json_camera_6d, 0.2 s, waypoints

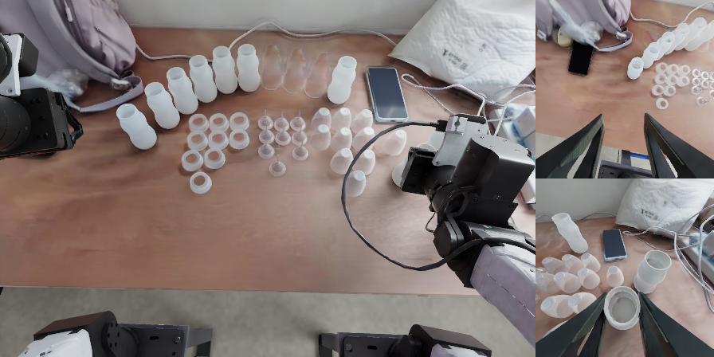R 282 -43 537, 15 -51 84, 98 17 -8, 40. L -289 -64 404, -9 -7 99, 98 -16 7, 52. Camera 564, -1 -43 -90
{"right": {"position": [0.282, -0.043, 0.537], "rotation": [0.100, -0.843, -0.529, 0.983, 0.166, -0.078], "gripper": 0.040}, "left": {"position": [-0.289, -0.064, 0.404], "rotation": [-0.153, -0.985, -0.083, 0.985, -0.159, 0.074], "gripper": 0.052}}

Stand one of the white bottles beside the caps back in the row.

{"right": {"position": [0.280, -0.073, 0.491], "rotation": [0.088, -0.812, -0.577, 0.985, 0.158, -0.072], "gripper": 0.018}, "left": {"position": [-0.289, -0.064, 0.404], "rotation": [-0.152, -0.985, -0.083, 0.985, -0.158, 0.075], "gripper": 0.053}}
